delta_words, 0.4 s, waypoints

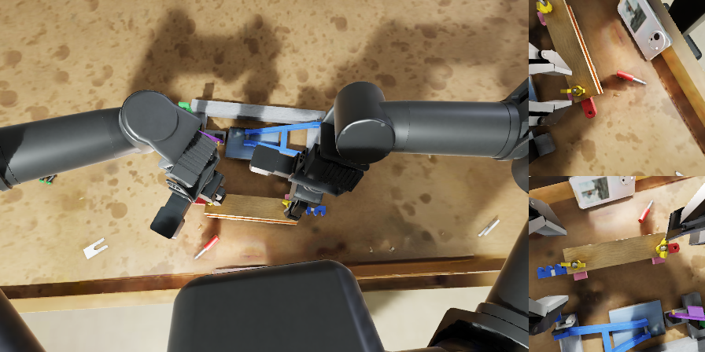R 67 692 176, -20 98 2, 26 3 97, 79. L -127 700 180, -1 100 -2, -90 0 44, 36. Camera 848, 0 95 31, 100 0 0

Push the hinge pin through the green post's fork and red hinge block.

R near 1 tipaway 1 ccw 2 tipleft 8 open 1 L right 1 down 12 near 41 tipnear 8 cw 11 tipleft 7 open 3
